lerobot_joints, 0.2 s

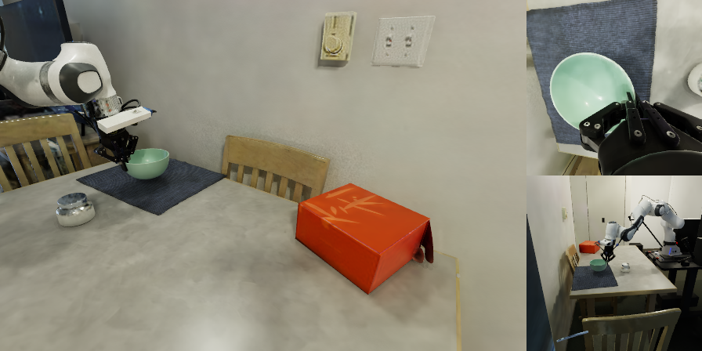R joints 28 52 -3 -75 -2 135 -65, 707 320 91, 14 -2 -99, -99 0 -14, 5. Camera 313 -445 414, 77 49 -41, 55 -83 3
{"j1.pos": 27.6, "j2.pos": 51.9, "j3.pos": -2.9, "j4.pos": -75.4, "j5.pos": -2.4, "j6.pos": 135.0, "j7.pos": -64.7, "grip.pos": 6}

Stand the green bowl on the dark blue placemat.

{"j1.pos": 27.2, "j2.pos": 56.6, "j3.pos": -2.3, "j4.pos": -69.2, "j5.pos": -1.8, "j6.pos": 133.5, "j7.pos": -64.7, "grip.pos": 0}
